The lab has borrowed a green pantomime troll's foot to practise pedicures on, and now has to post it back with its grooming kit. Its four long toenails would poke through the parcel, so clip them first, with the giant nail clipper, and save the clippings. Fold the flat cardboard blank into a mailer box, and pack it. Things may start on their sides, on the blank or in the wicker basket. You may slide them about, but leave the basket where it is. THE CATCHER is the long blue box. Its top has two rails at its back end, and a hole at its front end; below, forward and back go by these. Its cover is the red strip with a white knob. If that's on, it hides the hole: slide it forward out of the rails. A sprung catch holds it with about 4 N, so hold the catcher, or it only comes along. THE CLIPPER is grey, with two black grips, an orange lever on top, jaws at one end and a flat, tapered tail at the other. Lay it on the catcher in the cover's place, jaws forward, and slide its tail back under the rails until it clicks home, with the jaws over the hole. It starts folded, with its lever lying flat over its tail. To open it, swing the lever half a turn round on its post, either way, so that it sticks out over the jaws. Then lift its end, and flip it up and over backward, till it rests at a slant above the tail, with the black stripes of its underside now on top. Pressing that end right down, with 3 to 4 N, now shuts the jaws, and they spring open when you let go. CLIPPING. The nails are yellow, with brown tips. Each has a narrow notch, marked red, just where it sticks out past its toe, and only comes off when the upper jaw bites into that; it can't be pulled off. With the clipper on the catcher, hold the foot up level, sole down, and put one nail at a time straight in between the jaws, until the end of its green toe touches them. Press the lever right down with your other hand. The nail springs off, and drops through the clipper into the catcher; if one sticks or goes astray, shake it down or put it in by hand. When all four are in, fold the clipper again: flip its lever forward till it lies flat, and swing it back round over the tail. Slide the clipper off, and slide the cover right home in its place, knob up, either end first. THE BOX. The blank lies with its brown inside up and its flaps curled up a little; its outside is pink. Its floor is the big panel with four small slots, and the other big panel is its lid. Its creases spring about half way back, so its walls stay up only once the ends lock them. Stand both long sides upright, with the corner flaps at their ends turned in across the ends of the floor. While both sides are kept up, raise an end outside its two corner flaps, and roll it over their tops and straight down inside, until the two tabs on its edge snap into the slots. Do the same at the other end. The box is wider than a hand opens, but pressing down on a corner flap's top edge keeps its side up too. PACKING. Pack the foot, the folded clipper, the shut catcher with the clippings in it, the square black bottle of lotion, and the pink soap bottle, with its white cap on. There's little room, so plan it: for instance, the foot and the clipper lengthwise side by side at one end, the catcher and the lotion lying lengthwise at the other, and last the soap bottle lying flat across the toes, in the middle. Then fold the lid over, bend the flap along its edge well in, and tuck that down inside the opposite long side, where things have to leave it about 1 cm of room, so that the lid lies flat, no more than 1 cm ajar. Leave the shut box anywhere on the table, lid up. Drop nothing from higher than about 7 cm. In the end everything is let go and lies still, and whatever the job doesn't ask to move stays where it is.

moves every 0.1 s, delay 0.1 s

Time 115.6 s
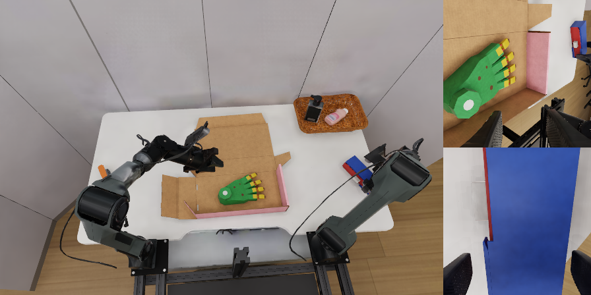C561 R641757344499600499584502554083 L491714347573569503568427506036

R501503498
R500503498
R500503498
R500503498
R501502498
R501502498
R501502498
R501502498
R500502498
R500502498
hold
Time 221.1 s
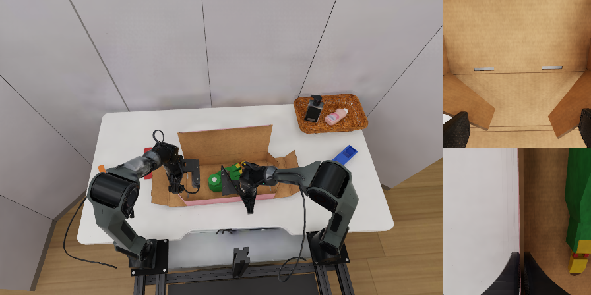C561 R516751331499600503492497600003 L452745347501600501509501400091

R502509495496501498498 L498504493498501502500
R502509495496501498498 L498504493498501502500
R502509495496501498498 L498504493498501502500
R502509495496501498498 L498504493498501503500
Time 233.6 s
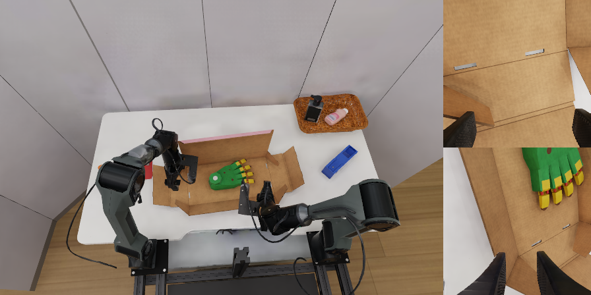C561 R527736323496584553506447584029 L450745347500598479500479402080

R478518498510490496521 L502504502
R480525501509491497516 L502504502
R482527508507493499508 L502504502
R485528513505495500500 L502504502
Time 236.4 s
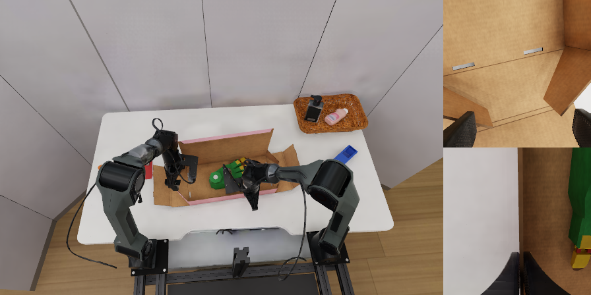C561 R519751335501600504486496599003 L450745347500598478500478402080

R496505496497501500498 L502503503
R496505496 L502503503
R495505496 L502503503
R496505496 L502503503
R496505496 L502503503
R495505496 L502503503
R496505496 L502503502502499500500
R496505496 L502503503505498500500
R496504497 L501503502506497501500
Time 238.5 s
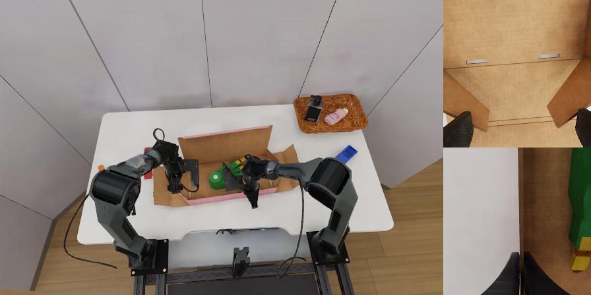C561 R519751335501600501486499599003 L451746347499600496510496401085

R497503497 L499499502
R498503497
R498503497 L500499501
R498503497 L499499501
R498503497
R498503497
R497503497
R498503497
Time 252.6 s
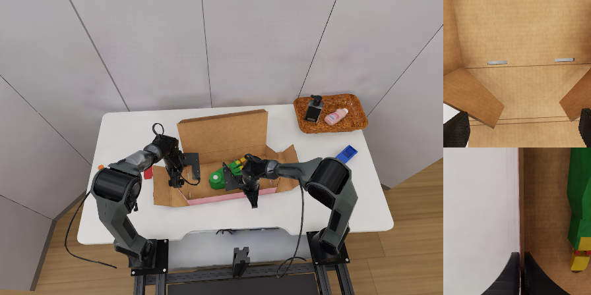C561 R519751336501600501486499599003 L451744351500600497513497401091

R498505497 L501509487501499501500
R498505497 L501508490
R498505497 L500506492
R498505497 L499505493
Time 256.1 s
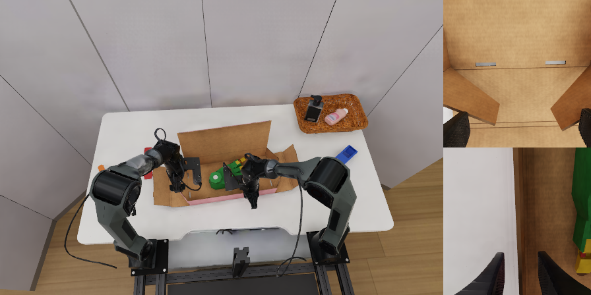C561 R519752335501600498488502599027 L452745348499600499515499401091

R500497502 L501502498
R500497503 L501502497
R500488502 L501501498
R500479502 L501501498
R500467503 L501502497
R501458504502501501500 L501502498
R507462507501507501500 L501501498
R514469509500513501500 L501501498
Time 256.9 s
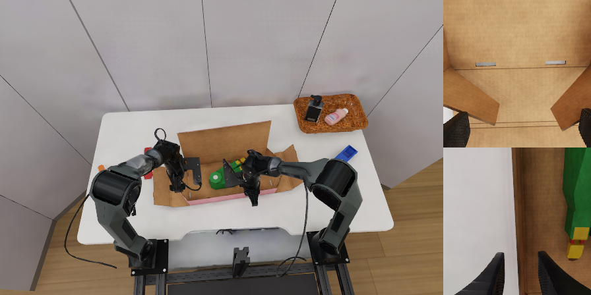C561 R519744335501600498489502599027 L452745348499600499515499401091

R520480511499519502496 L501502498
R523486512499523502500 L501502497
R524490512498525502495 L501501498
R526493510498525502500 L501501498
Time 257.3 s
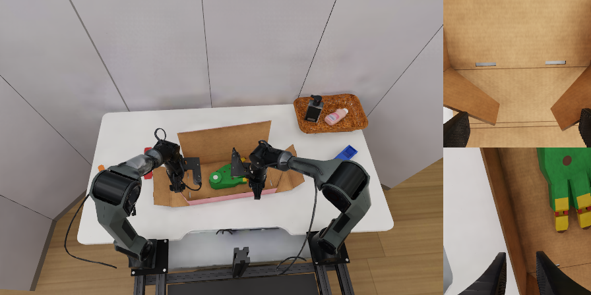C561 R524739339498600497509503600023 L452745348499600499515499401091

R526494510497525502500 L501501498
R526494510498524502500 L501502497
R525494510498524502494 L501502497
R525494510498524502494 L501501498
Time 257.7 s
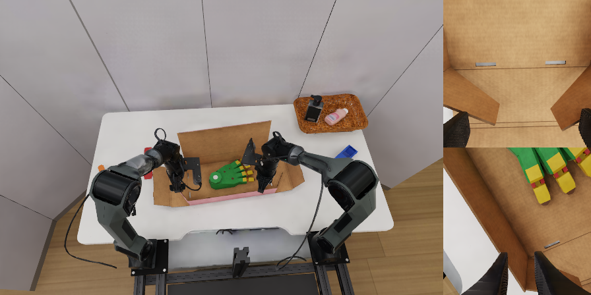C561 R532738343495600494536507593020 L452745348499600499515499401091

R525494510498525502495 L501501498
R525493510498525502500 L501502498
R525493510498524502500 L501502497
R525494510498524502500 L501501497
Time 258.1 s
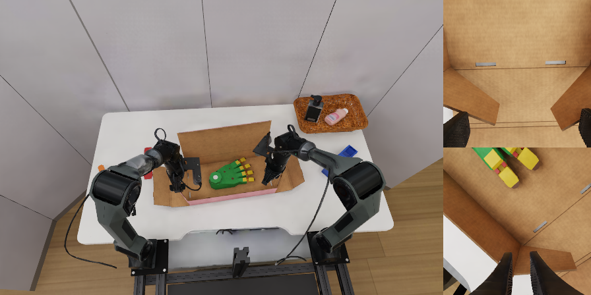C561 R540738348491599493560511579014 L452745348499600499515499401091

R525494509498524502495 L501501498
R525494509498524502495 L501502497
R525494509497524502500 L501502497
R525494509497525502500 L501501498
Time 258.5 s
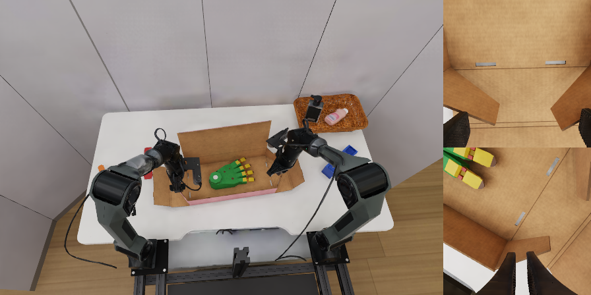C561 R548737352486599494579515560009 L452745348499600499515499401091

R525494509497525502500 L501501498
R525493510498524502500 L501502497
R528494511498523503500 L501502497
R531494512497522504500 L501501498
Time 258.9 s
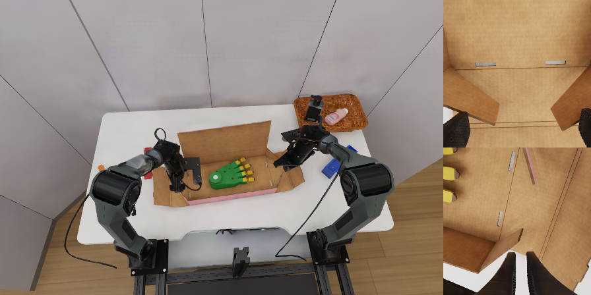C561 R556737355482598494592519535009 L452745348499600499515499401091

R533496511497518506491 L501501498
R534498509497513507491 L501502497
R536502506498506510500 L501502497
R538505505499501511500 L501501498
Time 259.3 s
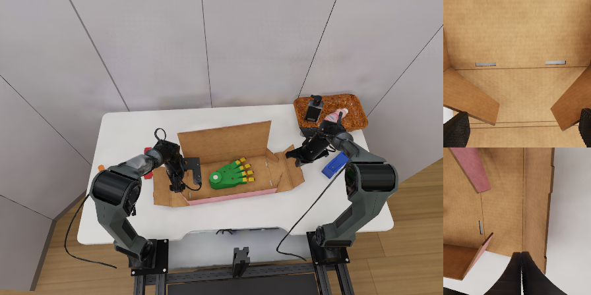C561 R567738359474596495595526514000 L452745348499600499515499401091

R531513504500499511500 L501501498
R522519502500498509500 L501501498
R512514501500498506500 L501502498
R506514502501498503500 L501502497
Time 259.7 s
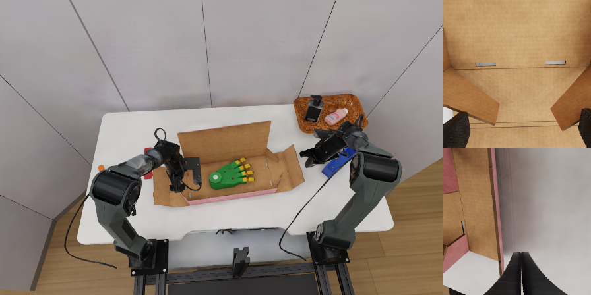C561 R577743360463593493592538511000 L452745348499600499515499401091

R503514503501499502500 L501502497
R503515503 L501501498
R503514501 L501501498
R502511500 L501502497
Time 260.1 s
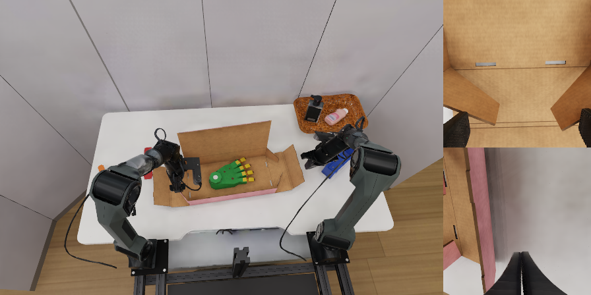C561 R578749361460591493591541512000 L452745348499600499515499401091

R502509500501499501500 L501501498
R502508500 L501501498
R502508500 L501502497
R502508499 L501502498
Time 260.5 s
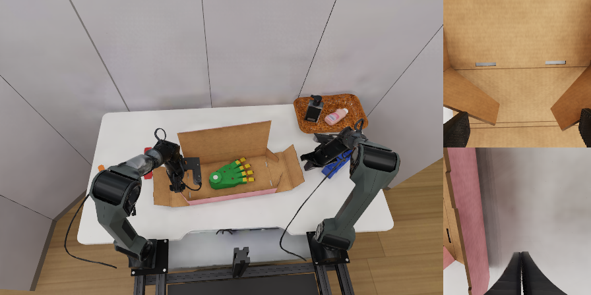C561 R578752361459591493590542512000 L452745348499600499515499401091

R501506499 L501502498
R501503499 L501501498
L501501498
L501501498
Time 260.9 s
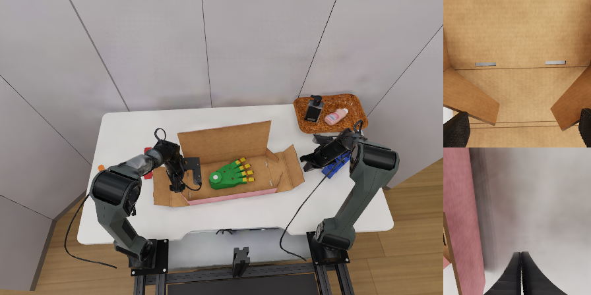C561 R578754361458591493590542512000 L452745348499600499515499401091

L501502497
L501502498
L501501498
L501501498
L501502497
L501502497
R494496500500500503514 L501501498
R487493499500500505507 L501501498
R477489497499500508505 L501502497
R470486495498500511500 L501502497
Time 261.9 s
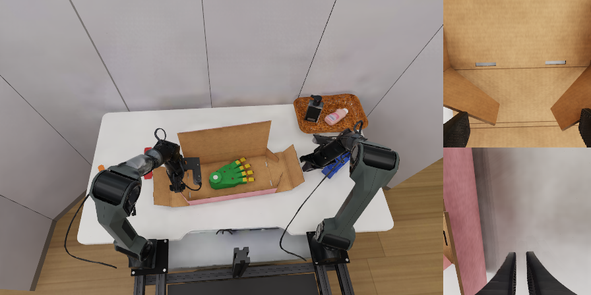C561 R577754361457590494589544512007 L452745348499600499515499401091

R465483494498499514514 L501501498
R463482494498499516513 L501501498
R463481495498498517520 L500502498
R462481495497498518514 L500502498
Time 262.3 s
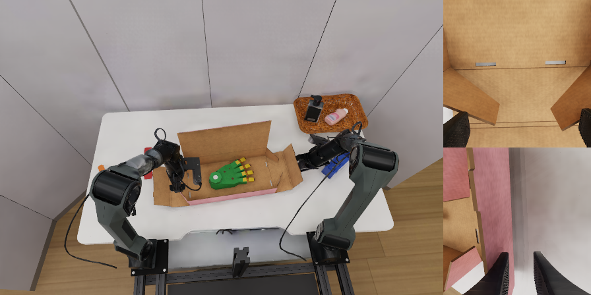C561 R569750360446584493583554511024 L452745348499600499515499401091

R462490494497498520525 L500502498
R463499493496498521519 L499502498
R471502493496498516509 L499502498
R474501493497498512507 L499502498
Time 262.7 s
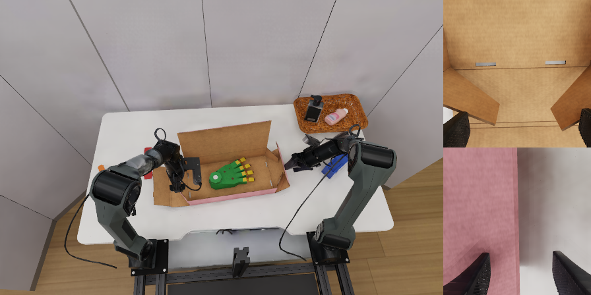C561 R560748359432573492572568510051 L452745348499600499515499401091

R475498493498498509506 L499502498
R474497493497498508500 L499502498
R477497493497498507500 L499502498
R480497494497498505500 L499502498500501500500
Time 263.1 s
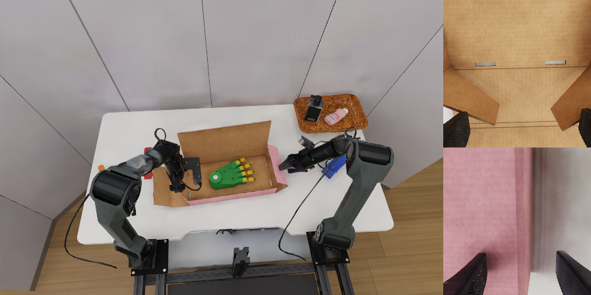C561 R555748358427568492568573509057 L452745348499600499515499401091

R481497494497498504500 L499502498
R482497494498498503500 L498502498
R483497494498499503500 L498502498
R484496494498499502500 L498502498
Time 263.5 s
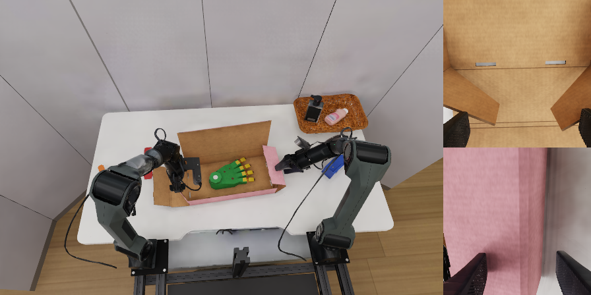C561 R551747358426566490566575509057 L452745348499600499515499401091

R488497496 L498502498
R491498497 L498502498
R493498497 L498502498
R494498497 L498502498
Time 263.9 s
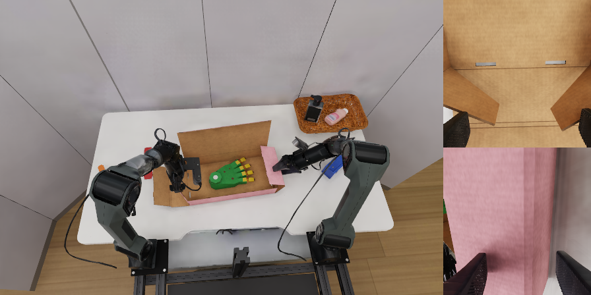C561 R549747357426566490565575509057 L452745348499600499515499401091

R494498497 L498502498
R494498497 L498502498
R494498497 L498502498
R494498497 L498502498
R495498498 L498502498
R497498498 L498502498
R498499499 L499502498
R498499499 L498502498
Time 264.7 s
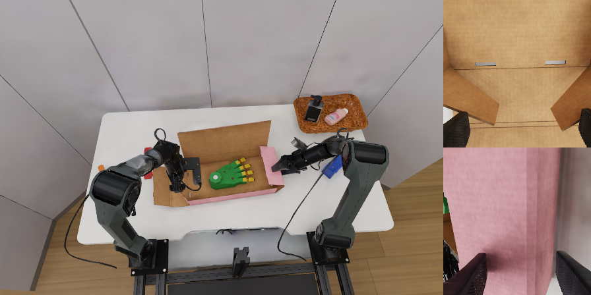C561 R547747356425566489565575509057 L452745348499600499515499401091

R498499499 L498502498
R498499499 L499502498
R498499499 L498502498
R498499499 L498502498
L498502498
L498502498
L499502498
R493498499500500498500 L499502498
R486497498500500494500 L498502498
R484498498501500490500 L498502498
R487500501502501487500 L498502498
R490501501502501483500 L499502498
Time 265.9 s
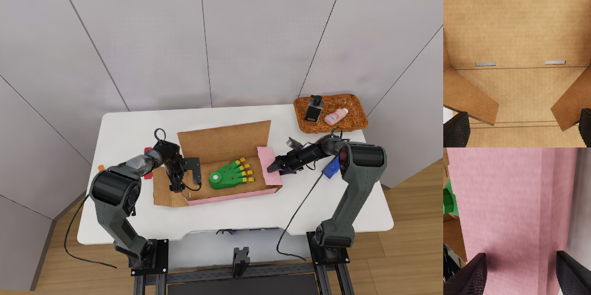C561 R543746355430570489570571509057 L452745348499600499515499401091

R493503501503500479500 L499502498
R496504501503500477500 L499502498
R498504501503500476500 L499502498
R500505502503500475500 L499502498
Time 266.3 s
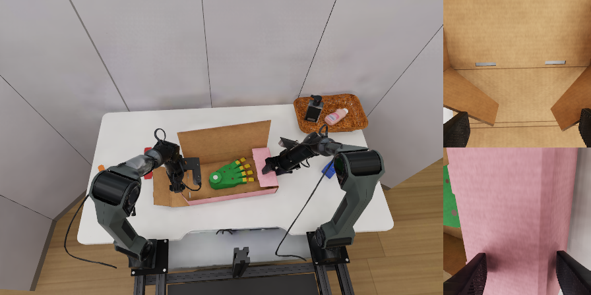C561 R539747354447584491583554511057 L452745348499600499514499401091

R502506505504500475500 L499502498
R503507506505500475496 L499503498
R504507507505500475500 L499502498
R505508508505500475495 L499502498
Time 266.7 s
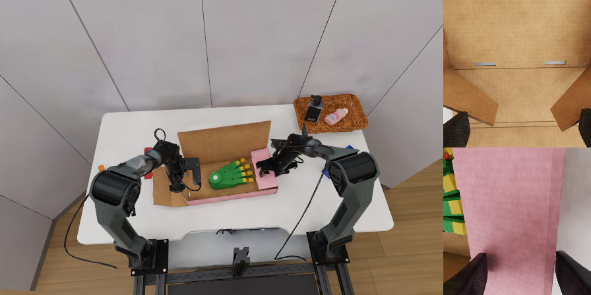C561 R538748353471596493595529513056 L452745348499600499514499401091

R505510508505500476500 L499502499
R506514508504500481488 L499502499
R507515508503501486489 L499502498
R506512508503501492494 L499502498
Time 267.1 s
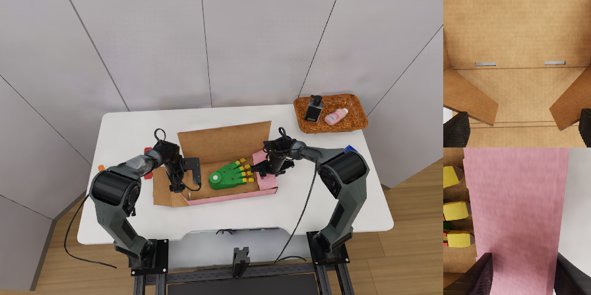C561 R540751353495600497599505514045 L452745348499600499514499401091

R506509508502500496474 L499502499
R507508508502500498474 L499502499
R507509507502499499487 L499502499
R505510507 L499502499
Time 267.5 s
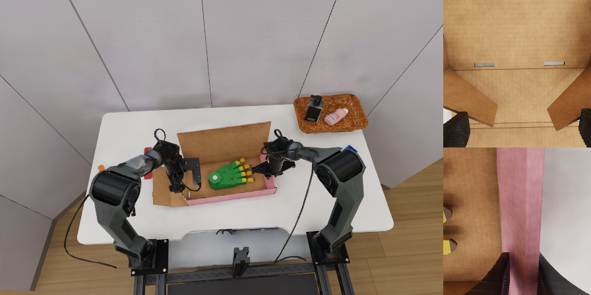C561 R542753353501600497599499514018 L452746348499600499514499401091

R506511507 L499502499
R505510507 L499502499
R504509507 L499502499
R503507506 L499502499
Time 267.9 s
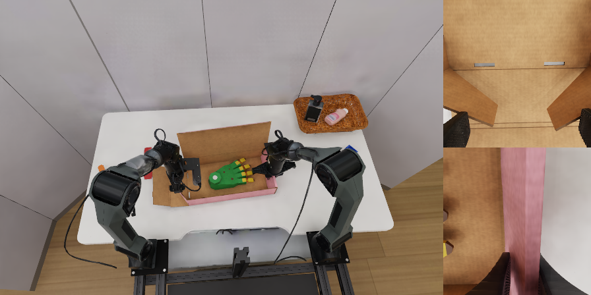C561 R543754354501600498599499514018 L452746348499600499514499401091

R503507506 L499502499
R503506506 L499502499
R503506506 L499502499
R503506506 L499502499
R503506506 L499502499
R503506506 L499502499
R503505505 L499502499
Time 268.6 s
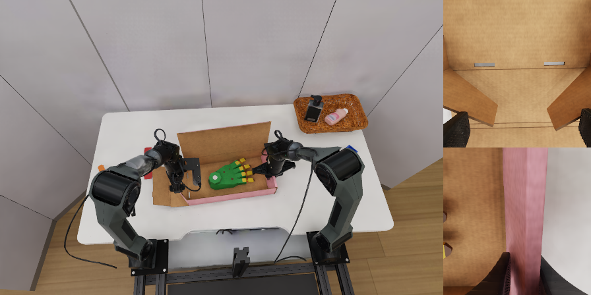C561 R542755354501600498599500515017 L452746348499600499514499401091

R503502504 L499502499
R503500503 L499502499
R503499503 L499502499
R503499503 L499502499
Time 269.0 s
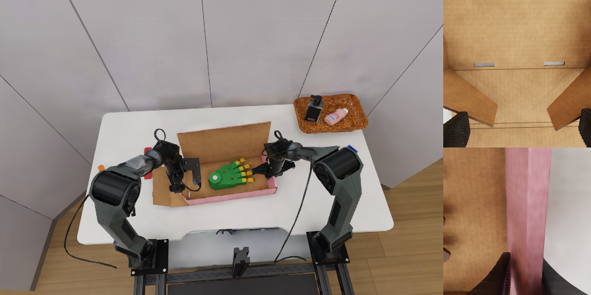C561 R542756354500600498599500515017 L452746348499600499514499401091

R503499503
R503499503
R503499503 L499502499
R503499502 L499502499
R502499501
R502499501
R502499501
R502499501 L499502499
R502499501
R502499501 L499502499
R502499501 L499502499
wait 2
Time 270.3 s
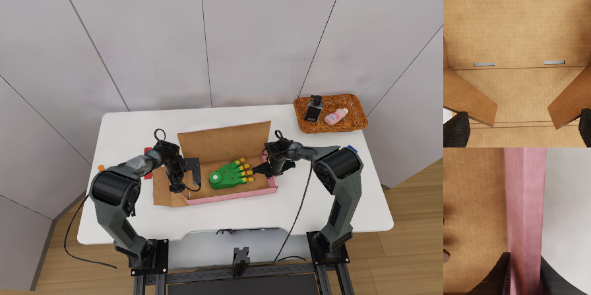C561 R543756355500600499599500514017 L452746348499600499514499401091

hold
R500499501500500500483 L499493499
R500500500500500500483 L499485499
R498500499500499500491 L499483499500498500495
R496499499500500500492 L500481502501497499495
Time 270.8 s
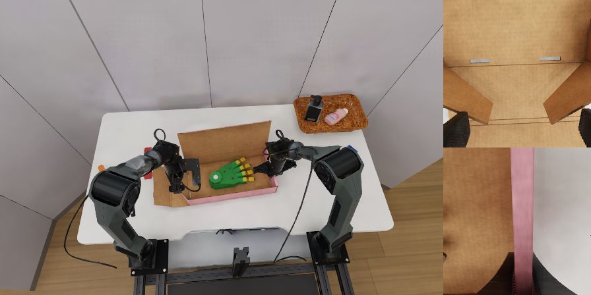C561 R544756356501600499599499514008 L451745346498600497514497401090

R496499499500500500492 L500481505502493498489
R496500499500500500492 L500481506502489498491
R496500499 L499483505502483497488
R496499499 L499484504501478496492
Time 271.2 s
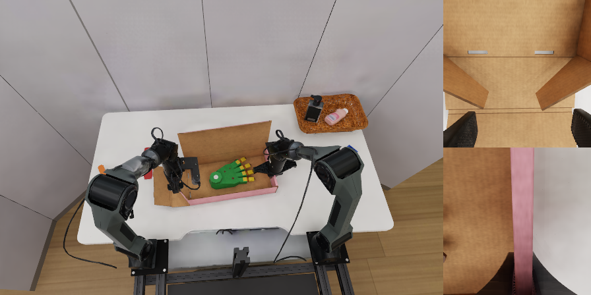C561 R544756356501600499599499514008 L450741345498600495520496402076

R495499498 L498485503501475496490
R495500499 L498486503500474496493
R495500499 L498487502500473496491
R495499498 L498489502500473495494
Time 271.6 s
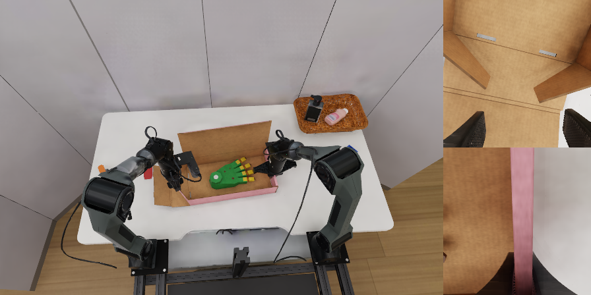C561 R544756356501600499599499514008 L449739345501600494545494411063

R495499499 L498490502500473495491
R495500499 L497491500500473496493
R495500498 L497491500500473496489
R495499499 L496491500500473496492
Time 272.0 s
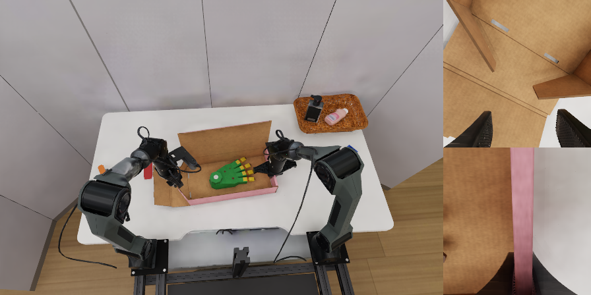C561 R544756356501600499599499514008 L447738344506600494569491428050

R495499499 L496492501500473496491
R495500499 L496492501500473496494
R495499498 L496492501500473495491
R495499498 L496492502501473495494
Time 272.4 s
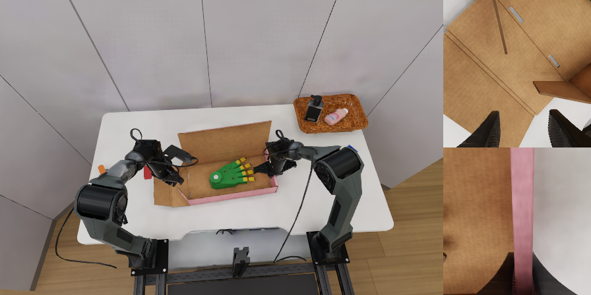C561 R544756356501600499599499514008 L445737343510599493586488451038

R495500499 L495492502501474495490
R495500499 L494492503501474495493
R495499498 L493493504501474495489
R495499499 L492493504502474495491
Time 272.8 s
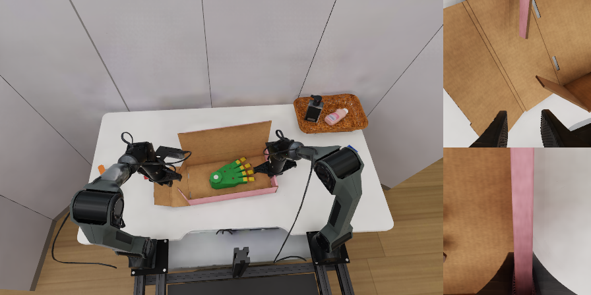C561 R544756356501600499599499514008 L442737341515599493596484478025

R495500498 L491493505502476495487
R495500498 L490493506502478495491
R495499499 L489494506503482495492
R495499498 L489494506503485495495
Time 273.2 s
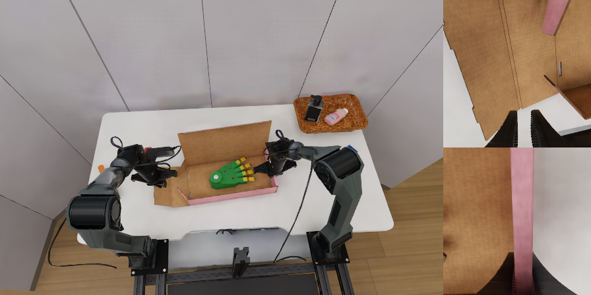C561 R544756356501600499599499514008 L439736339520598495598480503009

R495499498 L488495506504490495493
R495500499 L487495506504494496500
R495500498 L478497505505497494500
R495499498 L469499504505499491500
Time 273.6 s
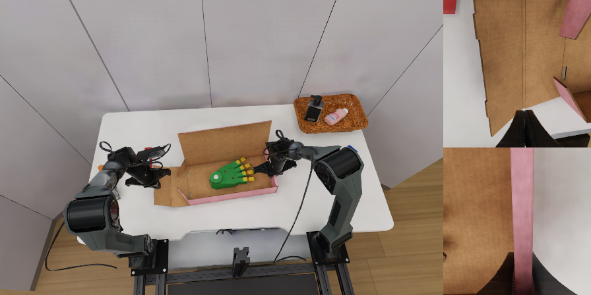C561 R544756356501600499599499514008 L434737339525597498596475515000

R495500498 L467506504505500490500
R495500498 L470512502504501490500
R495499499 L481522501503501492500
R495499499 L490529502503501494500
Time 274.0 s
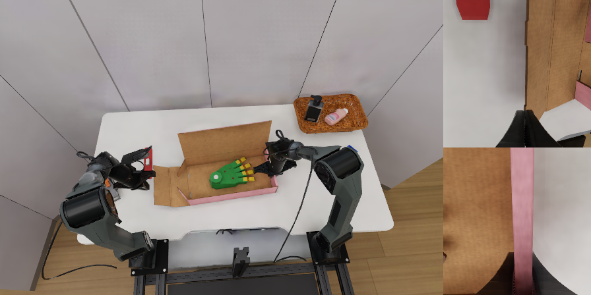C561 R544756356501600499599499514008 L424740338535594501592465515000

R495500498 L495532505504500496500
R495500498 L496532508504499497500
R495499499 L504519509504499496514
R495499499 L513506510504499494507
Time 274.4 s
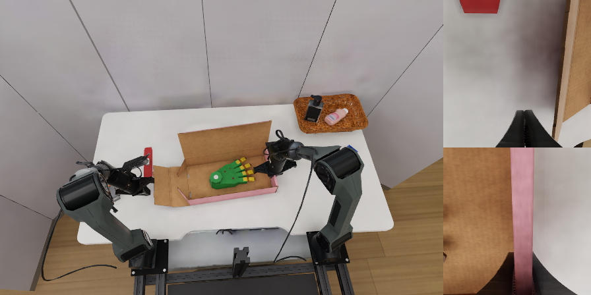C561 R544756356501600499599499514008 L423751337541591501590459514002

R495499498 L523494510504499493500
R495500498 L529488510504499492500
R495500498 L533484509504500490513
R495499499 L535481508504500488513
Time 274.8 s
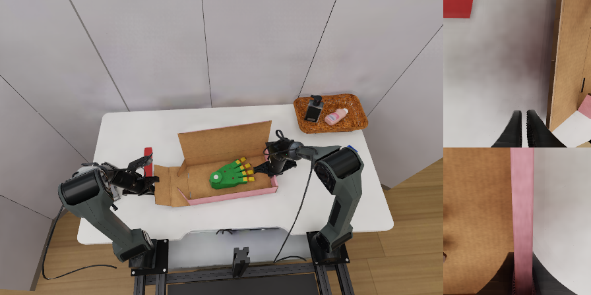C561 R544756356501600499599499514008 L429752339548588503587452515007

R495499499 L536479508504500485520
R495499498 L537478508504500484515
R495499498 L536485508504500481525
R495500498 L536493508504500480519
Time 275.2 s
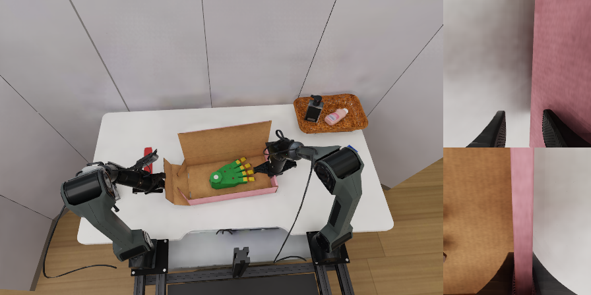C561 R544756356501600499599499514008 L440747341560580506579440514035

R495500498 L536497507504501482517
R495499498 L537497507504501485509
R495499498 L538492507503501492500
R495500498 L538489507502500498500
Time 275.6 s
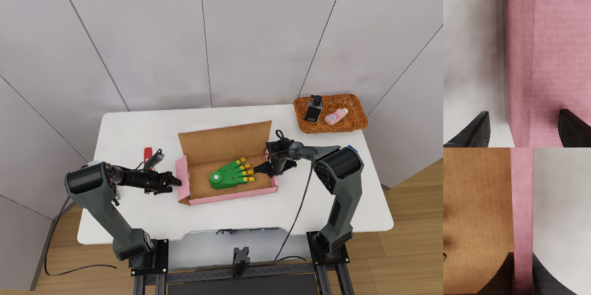C561 R544756356501600499599499514008 L451747342572569508568427513057

R495500498 L533490506501500504500
R494499498 L526492507501499509500
R494499498 L518495507501499514500
R495500498 L514496507500499518500
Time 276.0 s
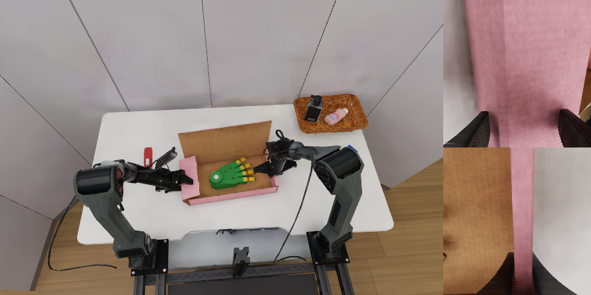C561 R544756356501600499599499514008 L461746343568573506572432512057

R495500498 L510497507500500521500
R495499498 L507498507500500523500
R494500498 L504499507500500524500
R494500498 L503500507500500525500
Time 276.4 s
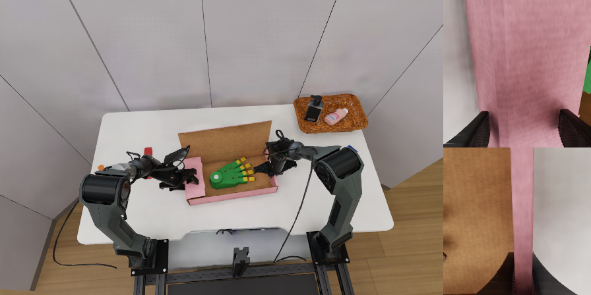C561 R544756356501600499599499514008 L464747343549587503586451514057

R494499498 L501501507501500525500
R495499498 L501501508501499525500
R495500498 L500504508501499524494
R495499498 L499506507500499524494
